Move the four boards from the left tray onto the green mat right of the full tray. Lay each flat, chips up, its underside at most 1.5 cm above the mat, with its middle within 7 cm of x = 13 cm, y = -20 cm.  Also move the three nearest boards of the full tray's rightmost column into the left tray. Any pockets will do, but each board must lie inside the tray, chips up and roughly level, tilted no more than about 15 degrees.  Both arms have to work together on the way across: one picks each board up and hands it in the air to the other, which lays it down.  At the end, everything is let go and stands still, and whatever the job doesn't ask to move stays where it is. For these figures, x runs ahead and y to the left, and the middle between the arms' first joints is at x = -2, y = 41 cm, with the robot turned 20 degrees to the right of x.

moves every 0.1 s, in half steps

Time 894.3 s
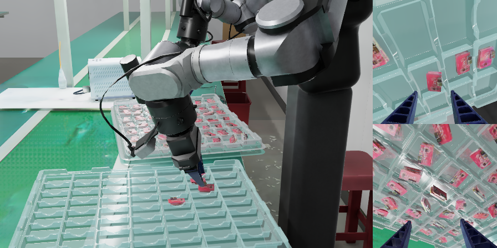C518 R499590585484597480579500439058e554533652 L512611484528592527506470595041e546527440

Le498498500
hold
hold
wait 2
L502512504498500500488
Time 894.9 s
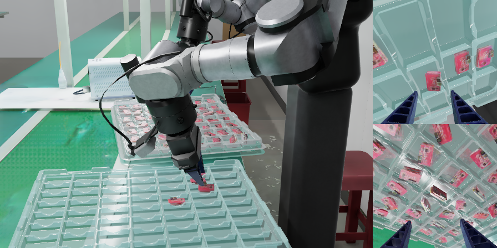C518 R499590585484597480579500439058e554533652 L512611484527592527507470595038e546527440

L502526510498498500488
L502530512498498498493
L502528508
L500518506
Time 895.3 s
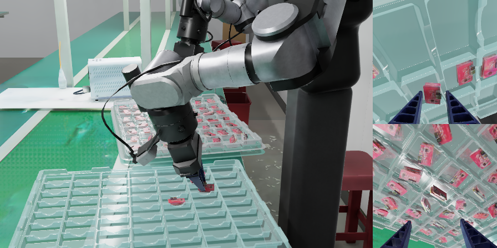C518 R499590585484597480579500439058e554533652 L513617486528592526506471596029e545530442

L498512504
L498506500500500502482
L498502500500500502482
L500502500500500500490
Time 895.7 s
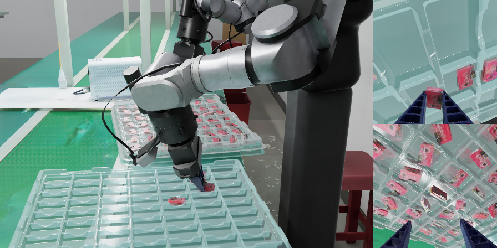C518 R499590585484597480579500439058e554533652 L513618487527592526506471595020e545530443

L500502498500500500493
L500500498500500500493
L500500498500500500493
L500478500
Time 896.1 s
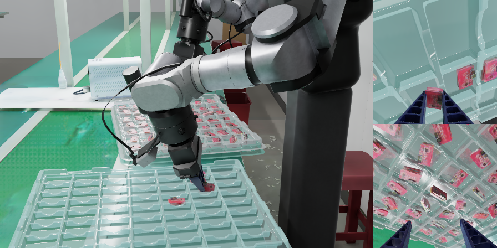C518 R499590585484597480579500439058e554533652 L513617486528592527506471595020e545530442

L500456500
L498444500
L496442500
L496466500
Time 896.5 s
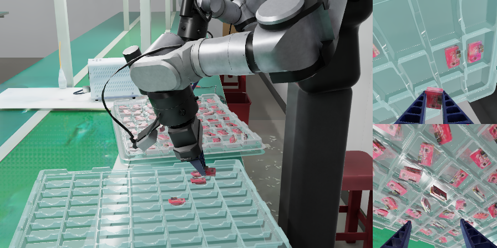C518 R499590585484597480579500439058e554533652 L513608486528592527506471595020e545526439

L496490500
hold
hold
L498500504500498500490e498502502
L490500514498494498490e492506508
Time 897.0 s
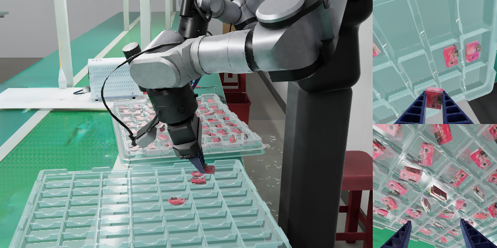C518 R499590585484597480579500439058e554533652 L512607487527592527505471596019e545525440

L483502528498488498490e484510516
L471502543498484498490e477514525
L465504555498480498490e471518533
L459502569498476496490e465518541
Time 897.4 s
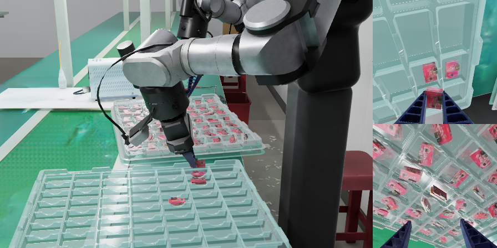C518 R499590585484597480579500439058e554533652 L507607497526592529492472596019e540528445

L458500581498472494490e459518549
L454498591496470494490e455516557
L454496599494470494490e453514565
L456490605494472494490e451510571
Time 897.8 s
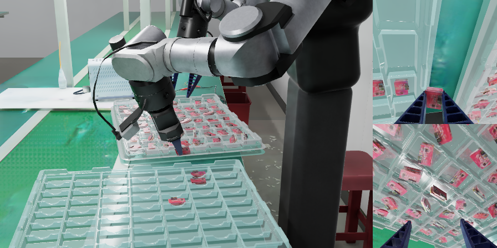C518 R499590585484597480579500439058e554533652 L498607516524592531469477592019e531532458

L460486611494470492490e452504577
L466484613492470492490e454498581
L472482615490470494490e458494585
L478478614490472494490e462490587
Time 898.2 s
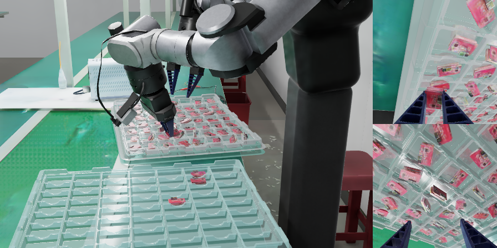C518 R499590585484597480579500439058e554533652 L492603540522593531448485584019e522531474

L484476610488474494490e468484589
L490476604488474494490e472480589
L496476596488476496490e480480582
L500478586488476498490e486478576
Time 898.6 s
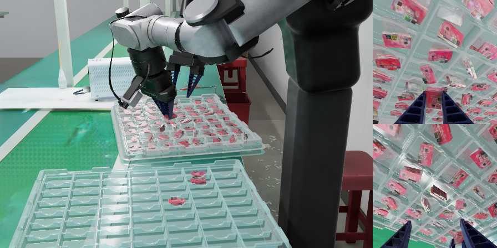C518 R499590585484597480579500439058e554533652 L491598561520594527432494573019e517528492

L506478578488480500490e489478570
L505482568488482500490e493478564
L507484558490484500490e497480556
L505488544492488502490e499484542
